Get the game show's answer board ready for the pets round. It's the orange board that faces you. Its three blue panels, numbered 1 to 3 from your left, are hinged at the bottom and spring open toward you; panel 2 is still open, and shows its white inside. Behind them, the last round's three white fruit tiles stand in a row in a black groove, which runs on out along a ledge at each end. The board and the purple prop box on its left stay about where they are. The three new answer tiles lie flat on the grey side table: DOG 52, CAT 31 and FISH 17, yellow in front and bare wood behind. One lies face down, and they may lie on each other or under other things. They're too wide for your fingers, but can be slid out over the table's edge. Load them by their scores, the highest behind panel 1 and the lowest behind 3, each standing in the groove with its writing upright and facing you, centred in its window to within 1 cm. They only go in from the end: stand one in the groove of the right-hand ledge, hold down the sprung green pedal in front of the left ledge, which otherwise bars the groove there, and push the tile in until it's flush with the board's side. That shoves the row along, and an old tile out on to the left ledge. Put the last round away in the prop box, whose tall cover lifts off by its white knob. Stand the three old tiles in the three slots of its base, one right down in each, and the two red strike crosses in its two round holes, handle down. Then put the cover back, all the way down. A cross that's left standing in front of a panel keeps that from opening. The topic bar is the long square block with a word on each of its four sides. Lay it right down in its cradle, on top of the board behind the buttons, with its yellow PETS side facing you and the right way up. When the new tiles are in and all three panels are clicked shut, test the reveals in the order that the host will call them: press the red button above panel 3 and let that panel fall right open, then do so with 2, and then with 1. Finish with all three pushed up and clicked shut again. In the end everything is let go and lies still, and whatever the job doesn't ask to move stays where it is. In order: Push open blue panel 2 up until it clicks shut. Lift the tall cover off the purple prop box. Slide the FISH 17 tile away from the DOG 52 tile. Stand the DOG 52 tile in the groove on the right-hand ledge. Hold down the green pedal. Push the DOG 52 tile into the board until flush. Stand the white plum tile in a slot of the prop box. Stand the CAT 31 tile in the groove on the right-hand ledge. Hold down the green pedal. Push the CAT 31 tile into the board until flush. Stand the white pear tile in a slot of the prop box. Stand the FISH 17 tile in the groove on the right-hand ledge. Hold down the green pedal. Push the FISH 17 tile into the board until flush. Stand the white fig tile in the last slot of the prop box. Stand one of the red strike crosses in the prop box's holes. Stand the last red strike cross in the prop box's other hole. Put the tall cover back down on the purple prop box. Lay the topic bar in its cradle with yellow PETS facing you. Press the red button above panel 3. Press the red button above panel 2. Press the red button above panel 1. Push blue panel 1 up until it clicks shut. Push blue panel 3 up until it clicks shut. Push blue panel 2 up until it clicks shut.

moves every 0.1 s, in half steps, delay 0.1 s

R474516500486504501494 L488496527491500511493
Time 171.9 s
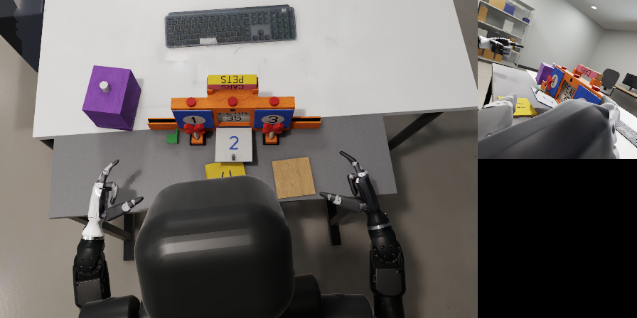C572 R553741321409489540541460582095e582759222 L429744318585487551447482583093e413764217

R450536502470508502494 L476494554482500525493
R454528498476506502500 L478486548488502523500
R450528494478504502500 L482482547492504521495
R444538498472506498500 L480494551488502523494
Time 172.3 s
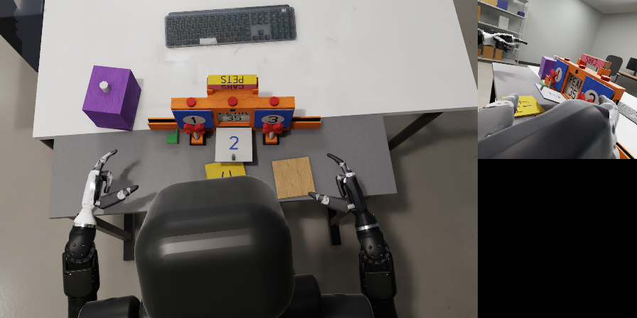C572 R546746322411497545544472585091e579761221 L425744326586503551450484585086e404762225

R440536497472504498500 L480494551488502523500
R438532497478500496491e495506516 L482492549486502521493
R434534501481498492491e609450565 L482496549484502523493e439464557
R428540500479494490500 L480494553486504523500e437456561
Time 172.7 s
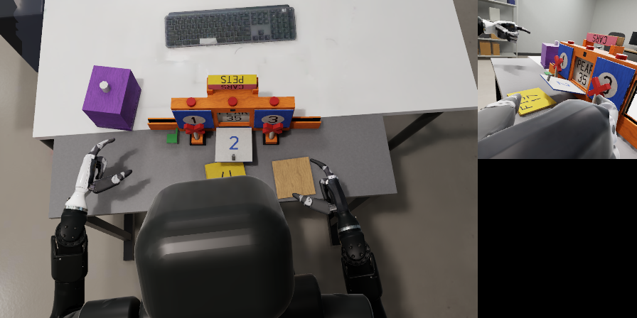C572 R536752322413505548547485587084e579760224 L422744334585518550452485586077e396758233

R454536494481490482500 L485494535493502515500
R452536496486484479494e589434623 L485492537491500515495
R442536499488482479494 L483498543486500519495
R430538502487480481500 L478492552486502525500
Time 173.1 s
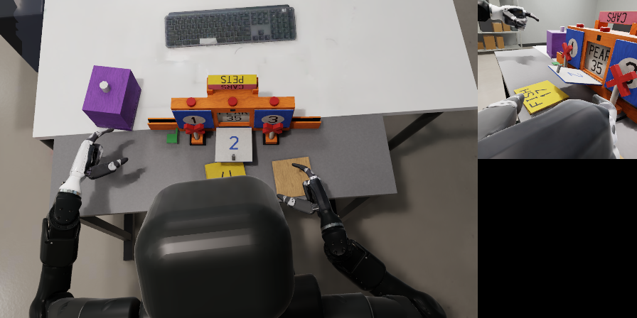C572 R526758322412517544543493590079e598749243 L420744342582531547454487588072e387751242

R455520506495486486500 L477492532490502521500
R455520508497482486500e498472596 L473490538488502523492
R449534506493480481500e490468606 L476490550484500523492e440366575
R447532508495478484500 L472486552486500527500e452368576
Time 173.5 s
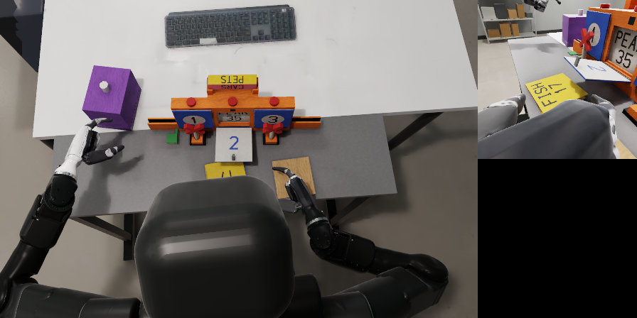C572 R515764321409527532532496595077e600743263 L417745349579545542457491590065e372731253

R445524514499474484500 L463468563490502531495
R441534513497470484500e469474592 L466470572485502533494
R453524510499476488500 L475470556490502523500e498398572
R467504538501488492500 L473462562492500525494
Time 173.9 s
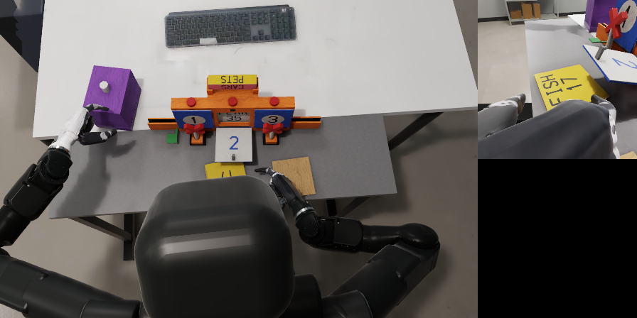C572 R505770323408537516515497599077e596738279 L412744360569563535460494592057e367708268

R471496556501496492500 L470468572486500529494
R478494548502498494500e473470564 L481474557488502521500
R487464535503498486500 L491470558492502519500
R496442528500500476500 L487490557488502521500
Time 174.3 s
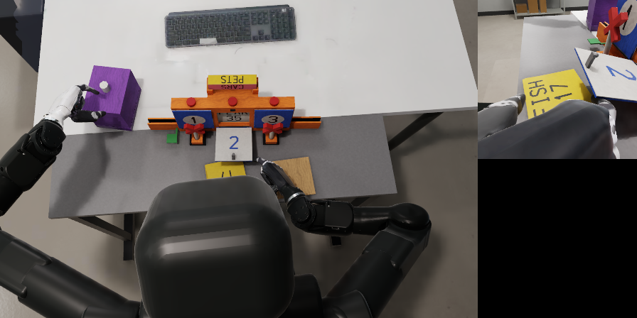C572 R501771330410542512513500599077e590730293 L406740371557577529461494592051e371693282

R492426529504496476500e465372608 L490502553486502521500
R490418547508494473500 L491506561486502523500
R492422556507494468500 L489522563482502527500e566476579
R492432552508494475500 L496522554486502521500e563480571
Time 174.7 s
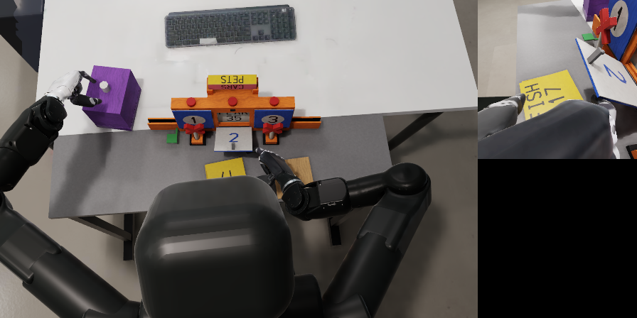C572 R501761334418556510513501599077e585712308 L402743380545587520462499592051e377688291

R491436559508496475500 L510506531495502510500
R493452560504498472500e432372543 L511498511
R491452561506498472500e429376535
R491460543507496483500
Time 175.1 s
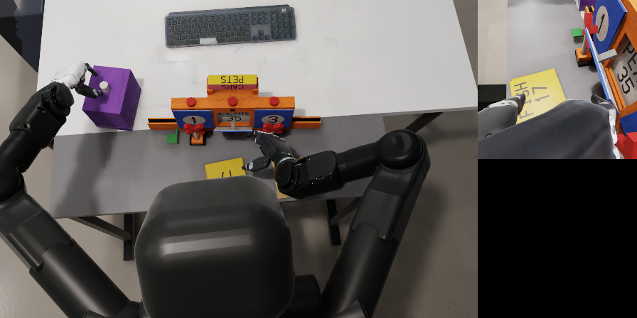C572 R501753343429570508511500599077e576690317 L403745385539591516463500593051e384686299

R491470535507496489500 Le509480507
R499484534503500488500 Le511476509
R503492532501502486500e459446507 L500496504
R502492528503500488500e457446507 L504494504
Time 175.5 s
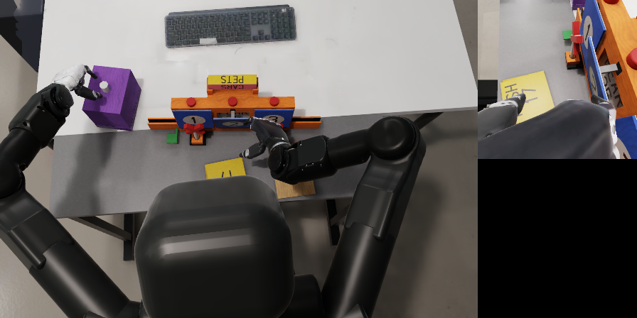C572 R499749349435576508510498599077e568678319 L402746385539591515462501593051e385684300

R500490526503500490500
R500490524502500494500
R502494522502500494500 Le511476509
R504498520502502494500e466466501 Le513474509
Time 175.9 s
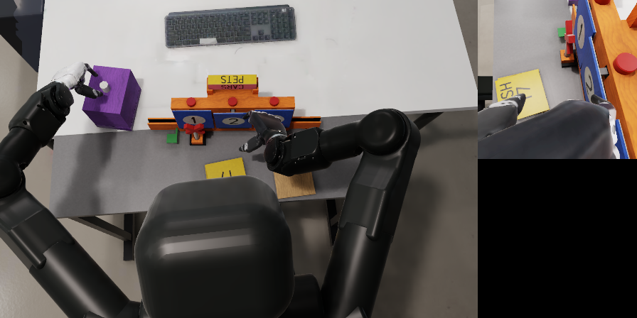C572 R498747352438578507509498600077e563671320 L403746385541590516462501593051e386683300

R504498522502502494500e458460501 L496496502
R503496516502500494500 L500494502
R501496512
R504500506 L496504498
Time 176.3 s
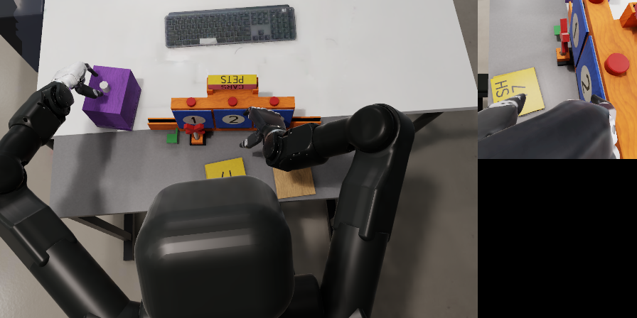C572 R498747354439579508509497600077e559668320 L403745385539591515463500593051e387681301

R504502504
R504502504
R504502504
R504502504
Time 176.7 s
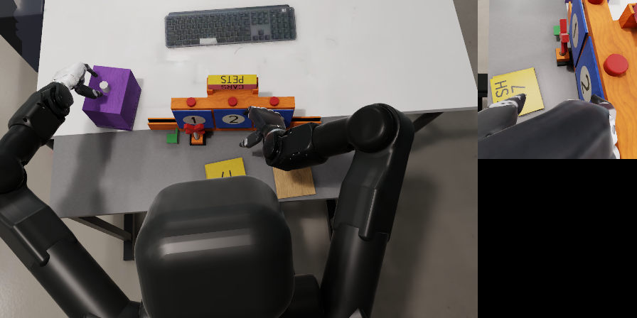C572 R498747355439579508509497600077e559667320 L402745385539591515462501593051e387680301

R504502504
R504502502
R502500502
L506510502
L510518505
L514524503
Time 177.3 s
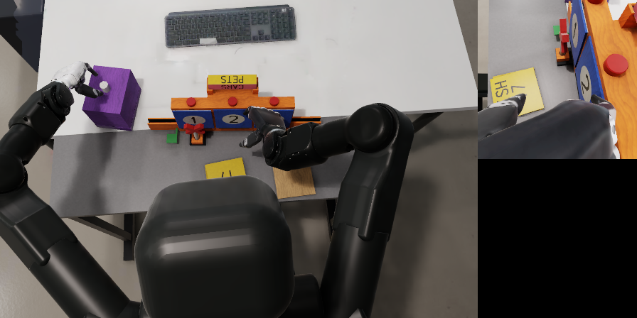C572 R498747355440579508509497600077e558667320 L403745386539591516462500593051e387681301

L510524501
L506520498498500500490e515498513
L506518500498500500490e515494513
L504520500
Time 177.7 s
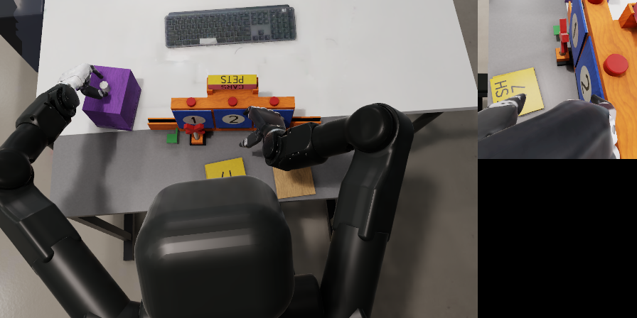C572 R498747355440579508509497600077e558667320 L404751385539591515462501593041e389682303

L508512505
L506510500
L502506498500500500462
L500504498500500500462e506494504
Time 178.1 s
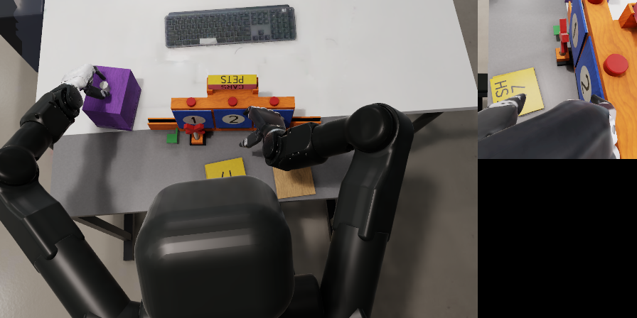C572 R498747355440579508509497600077e558667320 L406751387539591516463500593022e391682305

L500504498500500500483e506494504
L500504498498500502483
L500504498498500500483
hold
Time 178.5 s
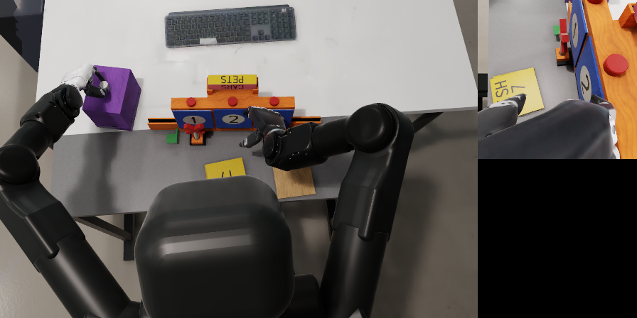C572 R498747355440579508509497600077e558667320 L406751387539590516463500593022e391681305

L498504498
L500504498
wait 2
R514502473500498498500 L500484498
R526504446498494498500 L500466498
R523506438496492500500 L496462498
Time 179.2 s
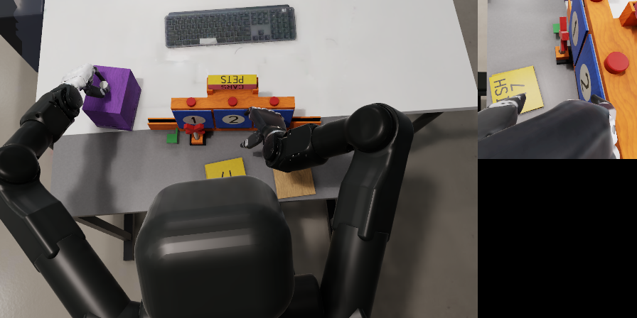C572 R500747353441580508509496600077e559667320 L406750387539591515463500593022e391681305

R534516453496488500500e513482491 L478456498502496500490
R547528460494482498500e519486491 L460454497504494500490
R555532462492482493500 L452456496504492500490e491464483
R554530472494484496500 L438466493504490500490e487472483
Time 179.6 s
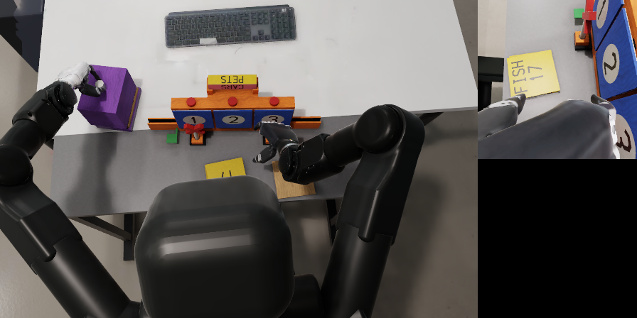C572 R509752344443582501498498600077e564666318 L402745384539591514461503592022e390676303

R554536474492484495500 L428476492504490502490
R558540475492486495500 L421482490504488500490
R560540483492484495500 L417488485504486500490
R561544485492484495500 L415492483504486500490
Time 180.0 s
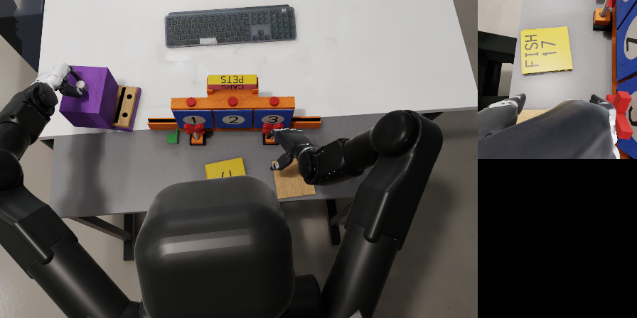C572 R519759341446584491484501599077e572668316 L390742383538591518455501590022e387674300

R559542489494486496500e560534479 L417494483502488500490
R559544489492486495500e564538477 L417494483502488500490
R561544493492486497500 L417494483502486500490
R559542495494486498500 L419494484502486500490
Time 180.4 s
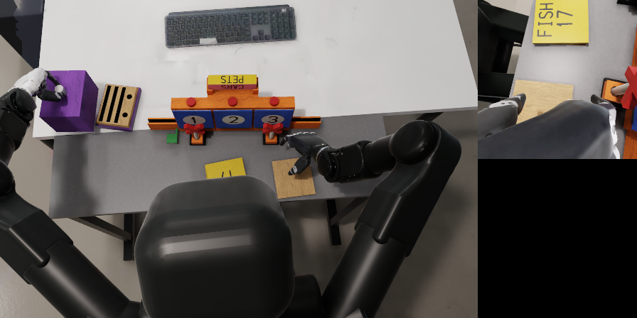C572 R530767340452586482473505596077e581674313 L376743379536591520449501586022e383677296

R557544492494486496500 L429508486504490500490
R557546490492484495500e548544476 L443518487504492500490
R551542492492486495500e552546472 L453526486500492500490
R537526495496496500500 L467516491500494500490
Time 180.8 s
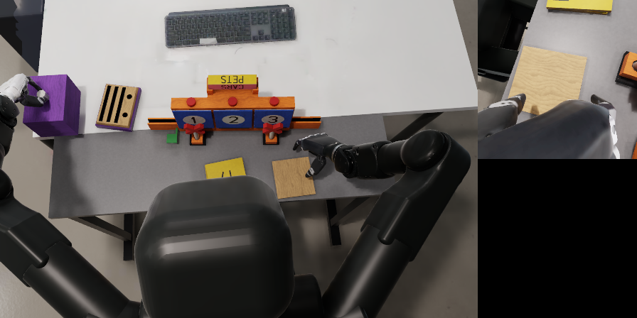C572 R541775340458587474462509592077e587679310 L365747377535591522445501583022e381680295

R515512493 L482518499
R495502492 L496522504
R491500491 L502524504
R491498491e513510491 L500522504
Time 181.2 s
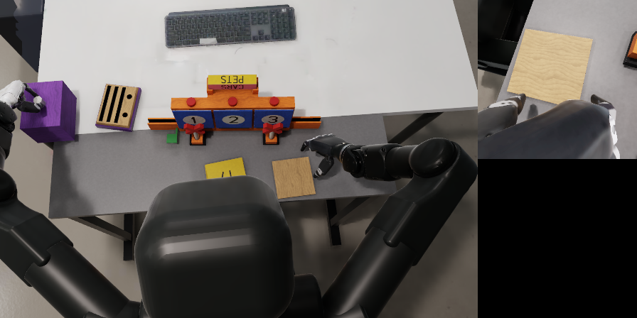C572 R544776340459587474463510592077e590682308 L363751376534592521444502583022e381684295

R491498491e515510489 L498514506
R494500494 L498504506
R499502492 L499502508
R496500496 L499502508506498498490
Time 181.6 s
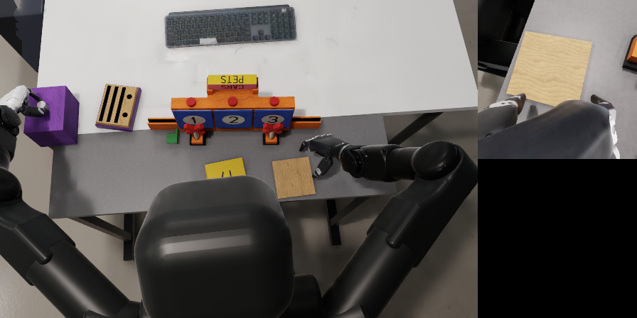C572 R543776340458587474462510592077e591683307 L363755375534592521444502583022e381687296

R496498498 L499504508
L500508506
L500504504
L502502504502500500529
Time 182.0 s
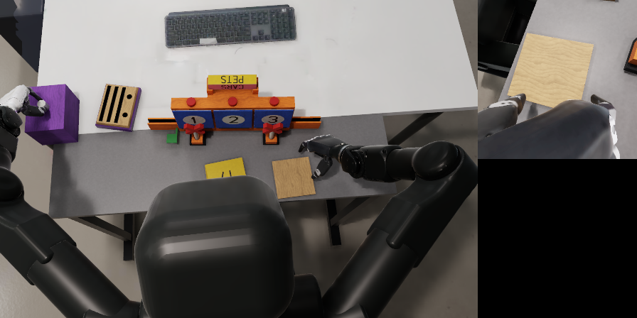C572 R543776340458586473462510592077e592683307 L362756376534591523443501582022e381688296

L502500504502500500529
L502500502502500500519
L500496502502500500506
L498494502
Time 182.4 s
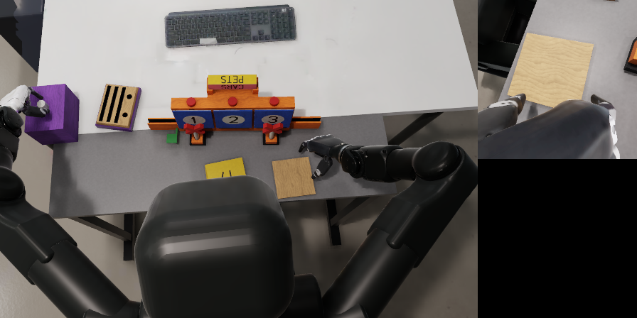C572 R543776340458587473462510592077e592683307 L363757376534591523443500582039e381689296

L498496502
L498496502
L500496502
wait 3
L498470496
L497440492
L523442492500506500506
L551462490500510500506
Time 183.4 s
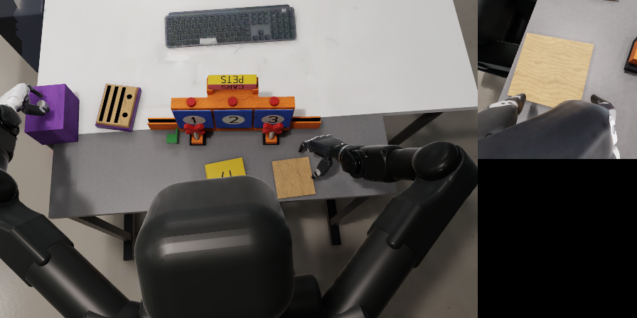C572 R543776340458587473462510592077e592683307 L364749376535591524444500583041e380683294

L569484487498512498505
L572494484496512498506
L566496481498510500506
L568500479498510500505
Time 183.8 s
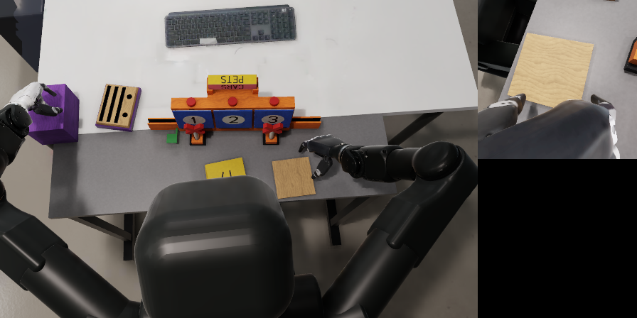C572 R543776340458587473462510592077e592683307 L377749373539590520450502587044e379677292

L568504477498512500506
L568508473496514500506
L564512471496512500505
L564514471498512500506
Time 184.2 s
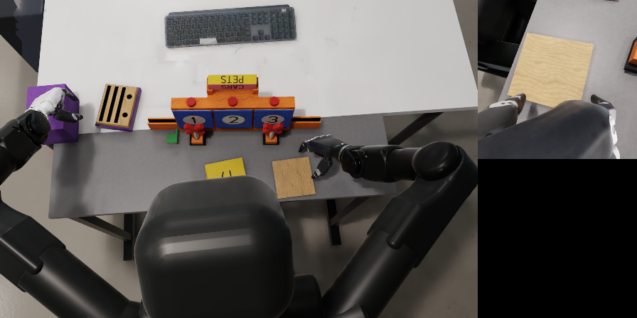C572 R543776340458587473462510592077e592683307 L392750368541590515458504591048e379674291

L565516469498512500506
L563518469496512500505
L565520469496512500507
L567520469498514500506
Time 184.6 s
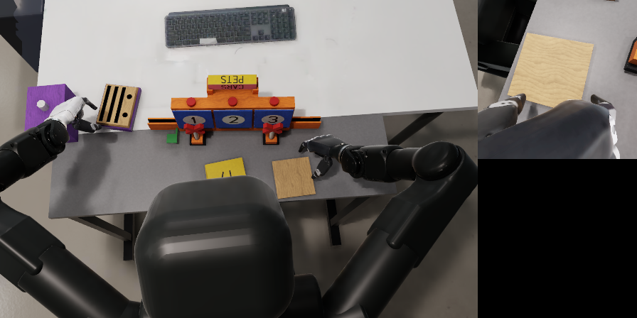C572 R543776340458587473462510592077e592683307 L403753363543589512464505593052e380673292

L569522467496514498505
L569524467496514498506e522492524
L569524467496514500506e526492528
L571524465494514500500
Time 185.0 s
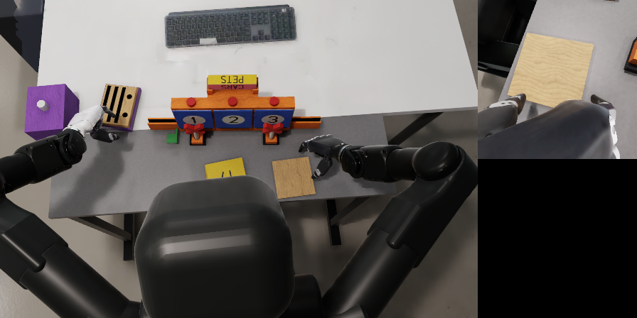C572 R543776340458587473462510592077e592683307 L417757356545589507473507596057e382673295

L571520467496514500506
L569522467496512500506
L569524467496512500505
L571524467496514498506
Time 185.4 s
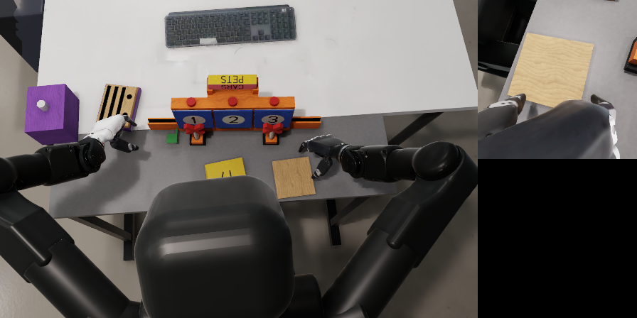C572 R543776340458587473462510592077e592683307 L429760351546589503481507598060e387673299

L573524466494514498506e541504537
L571524465494514500500e549502542
L573524466496516500506
L577518470498514498506
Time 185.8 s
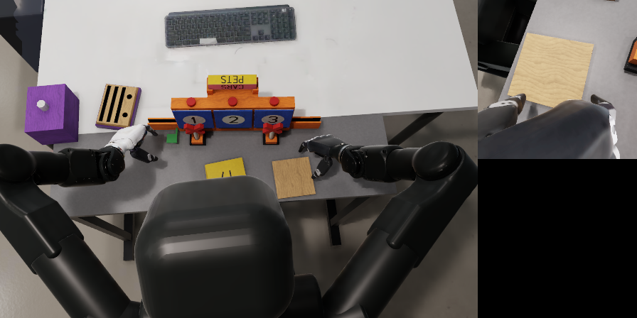C572 R543776340458587473462510592077e592683307 L443763346548588497490509599064e393675305

L573520468496512500505
L573522466494514500506e557508539
L577520468496516500505e565506539
L575520468496516500500
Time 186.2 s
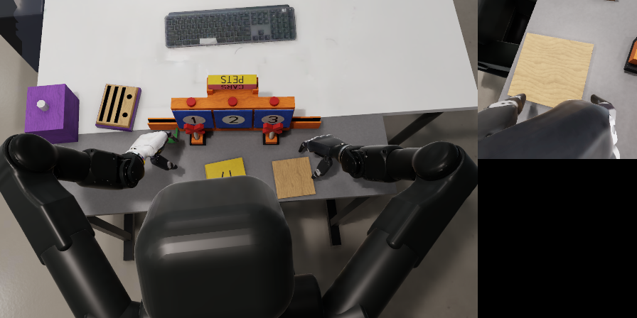C572 R543776340458587473462510592076e592683307 L454766341549587493496510599068e400677310

L574516472496514500500
L572518472496514500500
L574516472498514500500e572510530
L575520468496514500500e576512530
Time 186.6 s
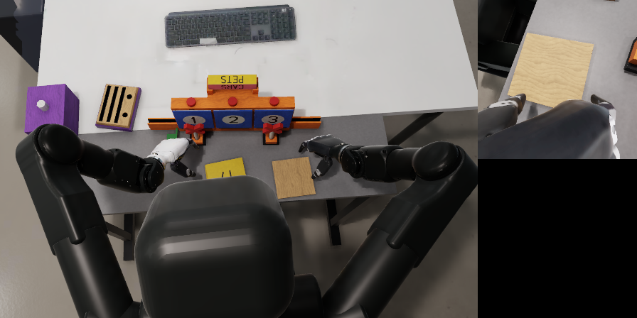C572 R543776340458587473462510592076e592683307 L468768337549586488504511599068e411680316

L575520466496516500500
L568516471498514498500
L546514480498510500500
L537514483496508500500e549504512
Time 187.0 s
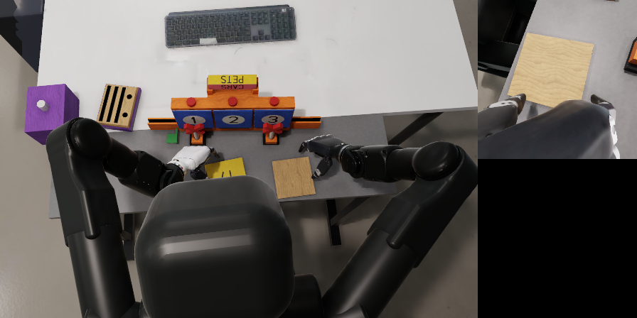C572 R543776340458587473462510592076e592683307 L481771331549585482514512598068e423682320

L531514484498506502500e549502510
L531514484500508502500
L527510488500506500500
L521508492500504500500
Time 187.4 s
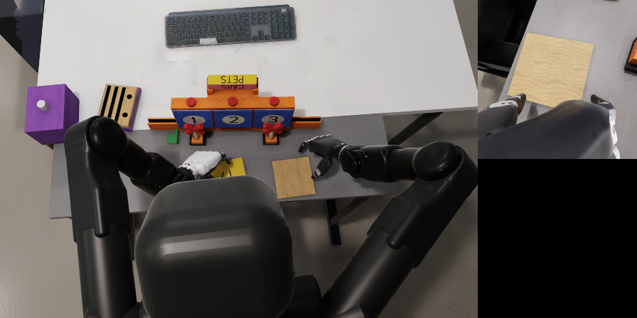C572 R543776340458587473462510592076e592683307 L487773328549585479518513598068e429684322

L519508493500504502500
L515508493e528500504
L517508493498504500500
L517506493
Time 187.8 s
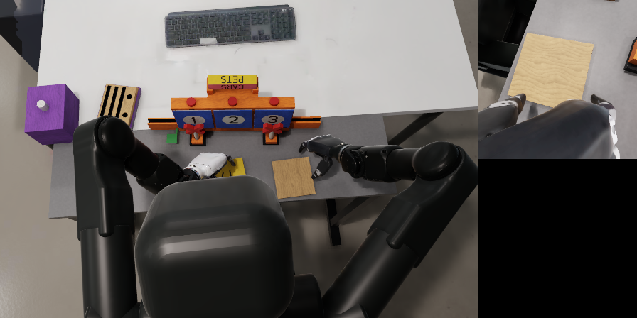C572 R543776340458587473462510592076e592683307 L490774327549584478519514597068e433684322

L512506495
L509506493
L502506496
hold
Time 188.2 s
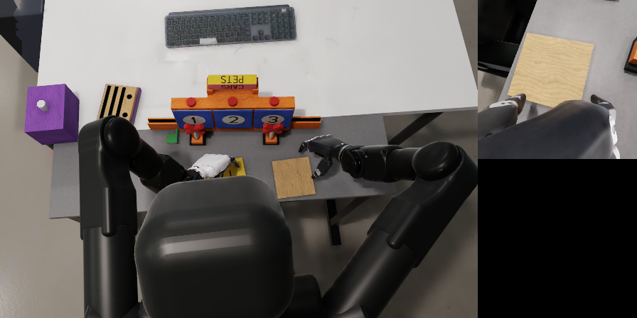C572 R543776340458587473462510592076e592683307 L492774326549584478520514597068e434685323

hold
L500518498
L502536498
L502540494
L501536492
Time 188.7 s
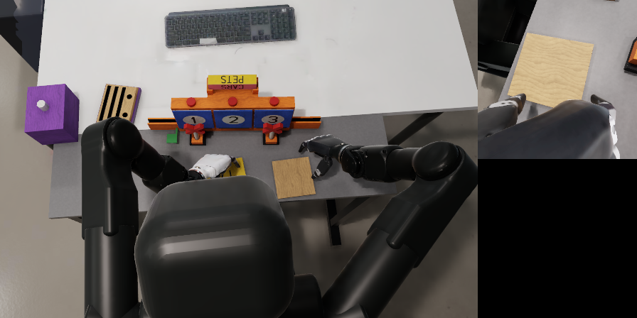C572 R543776340458587473462510592076e592683307 L492777327549585478520514597068e435688323

L482520497
L470510500
L462506503
L472504502
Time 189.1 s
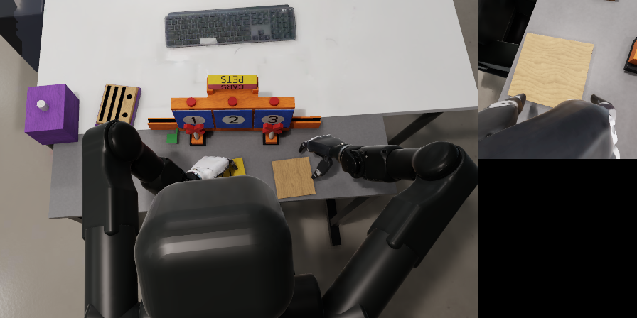C572 R543776340458587473462510592076e592683307 L489780327549585479520513597068e434691323

L478504498
L480502496
L478504496e470504496
L480504496e468506495
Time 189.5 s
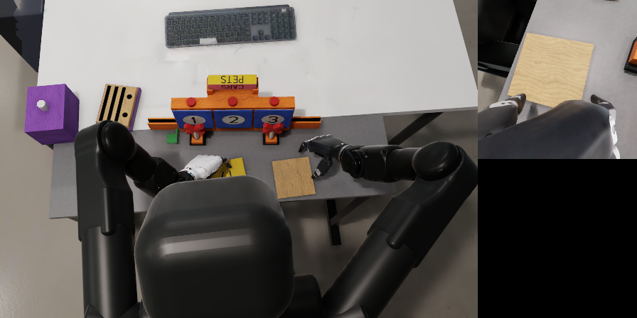C572 R543776340458587473462510592076e592683307 L485781328548585479520513597068e430690322

L478504498
L480504496
L482504497
L488504495
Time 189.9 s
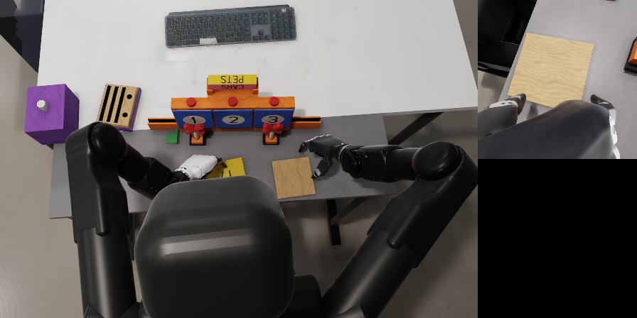C572 R543776340458587473462510592076e592683307 L482781328549585479520513597068e426691321

L492504495
L494504496
L496504496
hold
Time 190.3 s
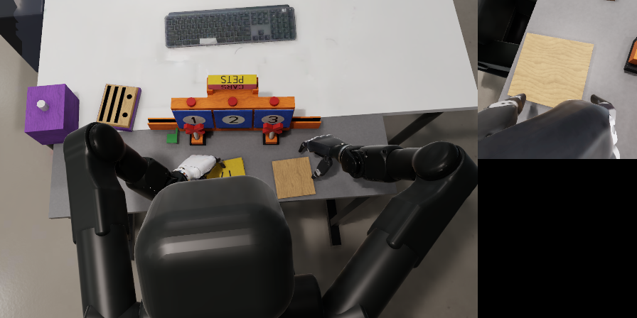C572 R543776340458587473462510592076e592683307 L482781328549585479520513597068e425691321

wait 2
L498506498
L500510498
L488510499
L478510496
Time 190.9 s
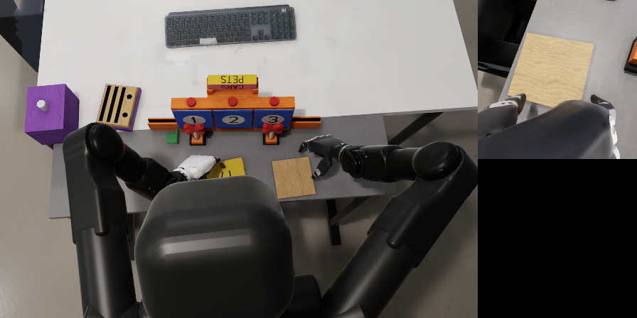C572 R543776340458587473462510592076e592683307 L482781328549584479520513597068e425691321

L472510496
L474508498e472506494
L476508500e473506492
L474510500
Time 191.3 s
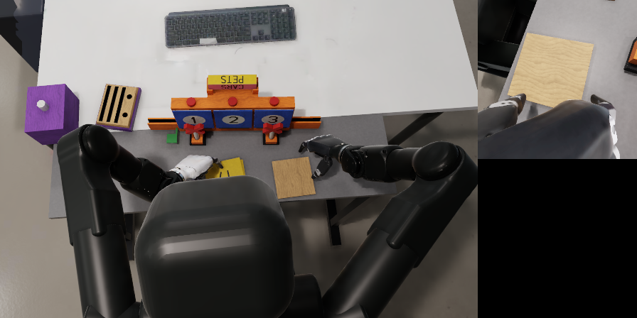C572 R543776340458587473462510592076e592683307 L479781328550584478522512597069e421691320

L472508500
L472508500
L472508500
L478508500
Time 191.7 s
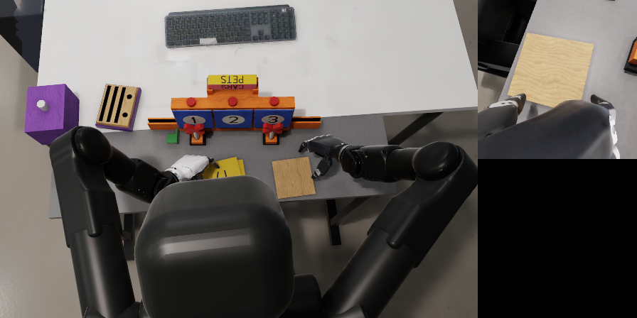C572 R543776340458587473462510592076e592683307 L477781328550584478521512597069e418692320

L484508501
L488508499
L490508499
L490508499
L490508499
L490508499
L490508499
L492508499
L492506499
L492506499
L492506499
L492506499
L492506499
L492506499
L492506499
L494506500
L492506499
L468506501
L446506502
